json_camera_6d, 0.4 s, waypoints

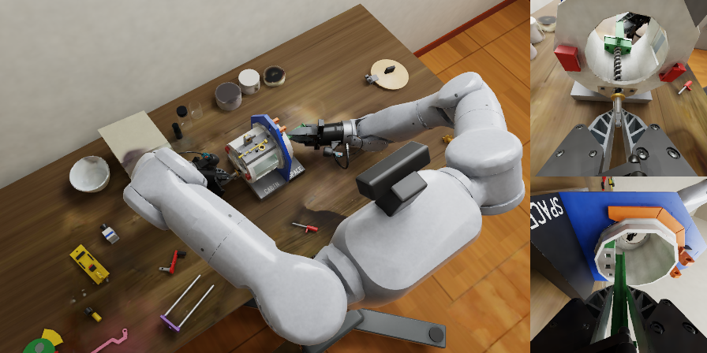R 75 -122 1194, -100 2 1, -2 -41 -91, 16. L -106 7 1160, 60 2 80, 58 67 -46, 7. Camera 1134, 0 -42 -91
{"right": {"position": [0.075, -0.122, 1.194], "rotation": [0.014, 0.912, -0.409, -0.017, -0.409, -0.912], "gripper": 0.016}, "left": {"position": [-0.106, 0.007, 1.160], "rotation": [0.541, -0.746, -0.387, 0.585, 0.665, -0.464], "gripper": 0.007}}

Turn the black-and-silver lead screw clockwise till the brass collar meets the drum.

{"right": {"position": [0.075, -0.123, 1.194], "rotation": [0.012, 0.913, -0.408, -0.017, -0.407, -0.913], "gripper": 0.000}, "left": {"position": [-0.100, 0.003, 1.156], "rotation": [0.725, -0.494, -0.480, 0.554, 0.832, -0.020], "gripper": 0.000}}
